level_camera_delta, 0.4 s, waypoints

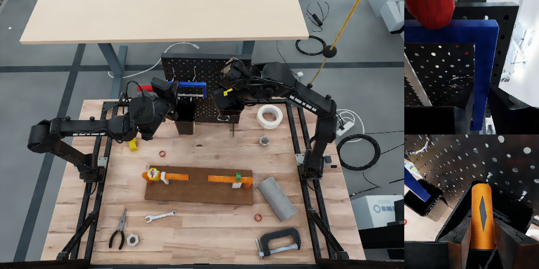R 82 674 504, -29 77 56, 88 -2 48, 22. L -105 646 511, 44 1 90, 1 -100 1, 13. Camera 1029, -3 89 45, 100 3 0

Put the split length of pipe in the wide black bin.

R502501504500500500487 L499499501500500499487
